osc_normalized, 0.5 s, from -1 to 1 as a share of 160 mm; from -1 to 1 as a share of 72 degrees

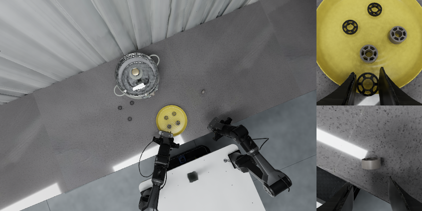R 244 -224 57, 15 15 -98, 49 -87 -6, 37. L 314 44 58, 44 -35 -83, -62 -78 0, 23. Camera 416 59 1185, 6 -3 -100, -39 -92 0

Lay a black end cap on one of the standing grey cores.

[0.099, 0.053, -0.039, -0.016, -0.014, 0.005, 0.25, 0.070, -0.057, 0.000, -0.002, -0.001, -0.001, 1.00]
